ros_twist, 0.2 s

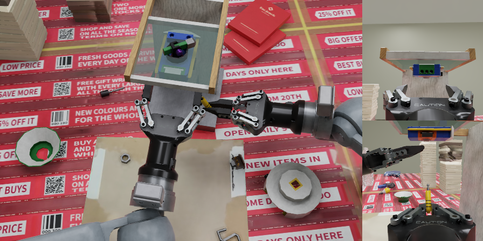R 563 -80 148, 33 93 -15, 94 -33 3, 11. L 565 -15 261, 92 -27 28, -28 -96 0, 79. Camera 126 24 840, 51 -6 -86, -11 -99 0

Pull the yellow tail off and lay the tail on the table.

right_twist: {linear: {x: -0.029, y: -0.124, z: -0.111}, angular: {x: -0.95, y: 0.29, z: 0.10}}
right_gripper: {position: 0.000}
left_twist: {linear: {x: 0.003, y: 0.003, z: 0.008}, angular: {x: -0.01, y: -0.01, z: 0.00}}
left_gripper: {position: 0.080}
